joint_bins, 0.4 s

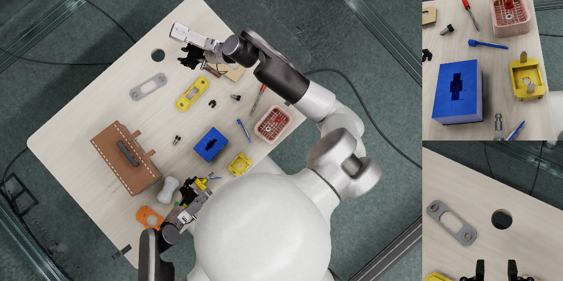R joints 9 27 -10 -102 12 61 24, 491 -190 175, 56 34 -75, 47 -88 -5, 26. L joints 27 41 31 -118 23 16 -40, 160 52 72, 15 -64 -75, -99 -5 -15, 48. Camera 182 -22 1421, 5 -4 -100, -67 -74 0

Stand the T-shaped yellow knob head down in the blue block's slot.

147 160 108 118 145 150 162 93 133 117 122 136 121 100 157 15
